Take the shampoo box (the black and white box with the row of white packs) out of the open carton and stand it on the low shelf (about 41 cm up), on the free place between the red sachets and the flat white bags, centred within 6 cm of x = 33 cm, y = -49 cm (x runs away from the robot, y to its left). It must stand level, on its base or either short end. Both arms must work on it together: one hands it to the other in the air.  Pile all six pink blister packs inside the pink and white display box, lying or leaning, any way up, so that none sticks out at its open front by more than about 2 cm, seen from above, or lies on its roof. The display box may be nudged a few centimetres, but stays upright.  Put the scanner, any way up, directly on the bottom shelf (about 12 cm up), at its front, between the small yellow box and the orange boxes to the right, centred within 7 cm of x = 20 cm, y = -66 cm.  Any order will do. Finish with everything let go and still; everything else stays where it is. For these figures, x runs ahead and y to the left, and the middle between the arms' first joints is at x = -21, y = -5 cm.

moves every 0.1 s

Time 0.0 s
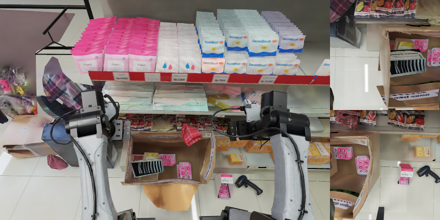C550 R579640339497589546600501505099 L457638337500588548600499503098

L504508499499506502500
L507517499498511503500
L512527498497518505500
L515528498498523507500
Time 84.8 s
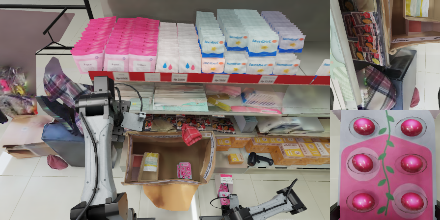C550 R608803303499587549600501499074 L465636345508591541490542410098

R505502515
R505503516
R506504517500502499490
R507504517500503498490
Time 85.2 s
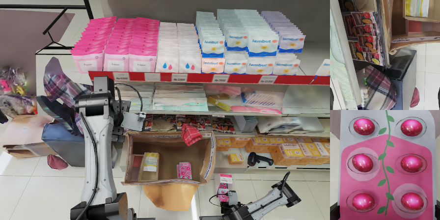C550 R608803308498587550600502500074 L465636345508591541490542410098

R506503517500503498490
R505503517500503498490
R506503517500504498490
R507502512499504498490
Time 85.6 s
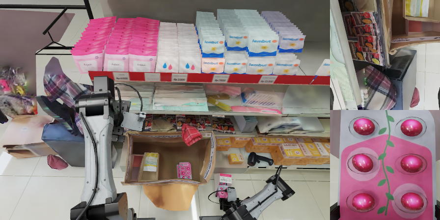C550 R607804313497586551600503500074 L465636345508591541490542410098

R507503510499504498490
R508505510499504497490
R509506511500503497490
R508505508500503497490
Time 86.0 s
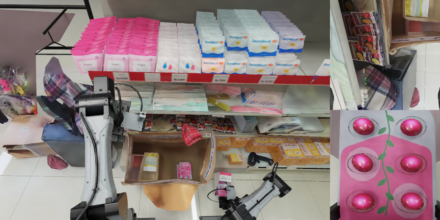C550 R607805315497586551600504499074 L465636345508591541490542410098

R508505509500502496490
R509506510501502496490
R510507512501501496490
R511507513502501495490
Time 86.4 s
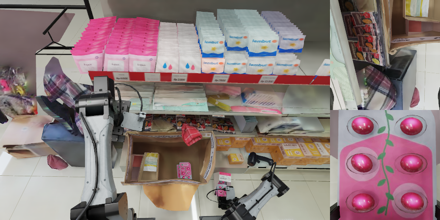C550 R606807315496587549600505498074 L465636345508591541490542410098

R512503513502501495490
R513501513502501495490
R514499513502501494490
R514499513503501494490
R514499513503501494490
R514499513503501494490
R514499513503501494490
R514499513503500494490
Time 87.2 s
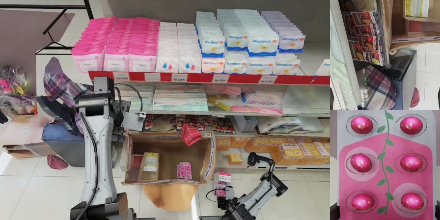C550 R605808315496587549600506497074 L465636345508591541490542410098

R510498509502502495490
R506497506501503496490
R504497503500503497490
R502497501500504497490
R501497499499504498490
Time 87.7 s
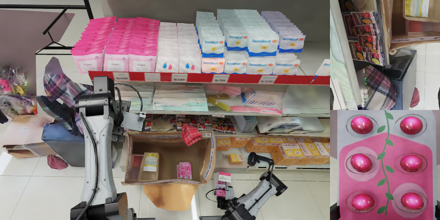C550 R605807315497587549600506496074 L465636345508591541490542410098

R501497499499503498490
R501497498498505497490
R502495498498506496490
R502494498497508495490
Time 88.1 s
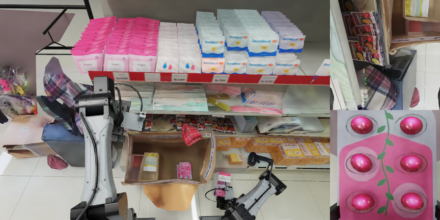C550 R603806314498588548600506492074 L465636345508591541490542410098

R504493498497509494490
R506495499498508494490
R508497500499506494490
R509499501499505495490
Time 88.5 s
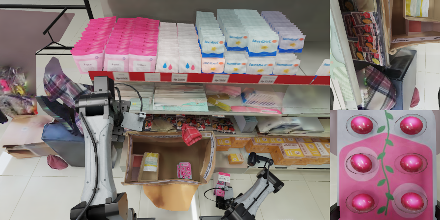C550 R603805314502588547599504488074 L465636345508591541490542410098

R507499501499503496490
R506499500499503496490
R506499500499502496490
R506499500499502496490
R506499500499502496490
R506499500499502496490
R506499500499502496490
R506499500499502496490
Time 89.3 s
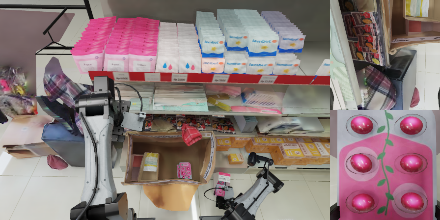C550 R603805314503588547599504487074 L465636345508591541490542410098

R505499500499502496490
R505499500499502497490
R503500500
R502500500
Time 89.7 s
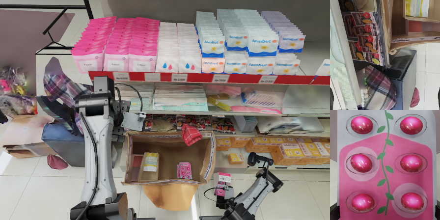C550 R604805314505589546599502486074 L465636345508591541490542410098

hold
hold
hold
hold
hold
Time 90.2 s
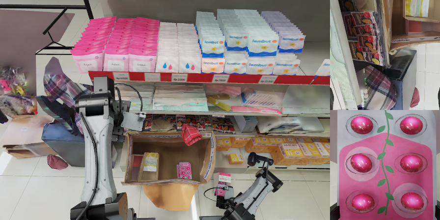C550 R604805314506589546599501485074 L465636345508591541490542410098

hold
hold
hold
hold
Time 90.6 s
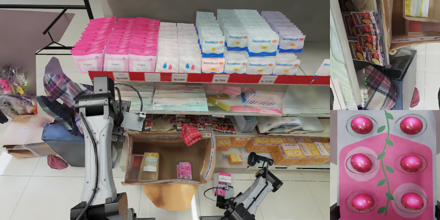C550 R605805314507589546599501485074 L465636345508591541490542410098

hold
R499500503
R499500506501499500490
R500500509
R502500511502499500490
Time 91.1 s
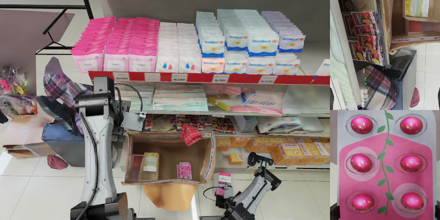C550 R603805315506589546599501486074 L465636345508591541490542410098

R504500512503500499490
R506500514503500499490
R506500512503500499490
R506501512503500499490
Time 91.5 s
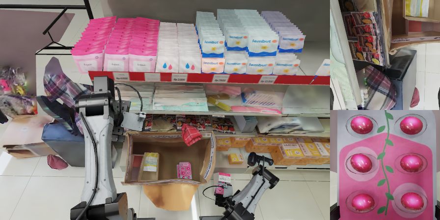C550 R603805317505588547599501486074 L465636345508591541490542410098

R506503512503500499490
R506502511503500499490
R505504509503500499490
R504506508503500499490
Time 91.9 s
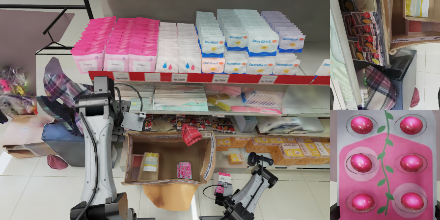C550 R604806319506587548599501486074 L465636345508591541490542410098

R504506508503500499490
R504503508503500499490
R504500507
R505499507503499499490
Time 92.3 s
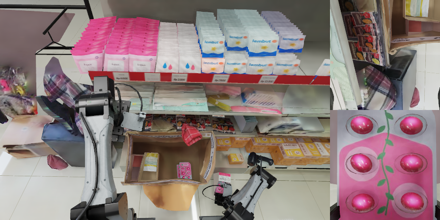C550 R604807319506587549599501485074 L465636345508591541490542410098

R505499507
R504500507
R505500507
R505500506
R504500506
R503499506
R504499506
R503499505
R503500506
R503500506
R504499506
R503499505
R503499506
R503499506
R504499506
R504499506
R503500506
R503500505
R504499506
R504499506
R504499506
R503499506
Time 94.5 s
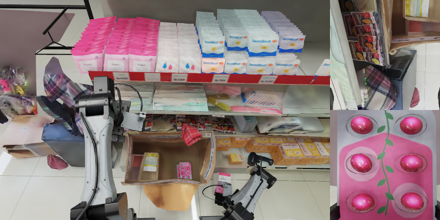C550 R604807319507587549599501485074 L465636345508591541490542410098

R504499506502499499526
R503499505502499499525
R503499505502499499522
R503499505
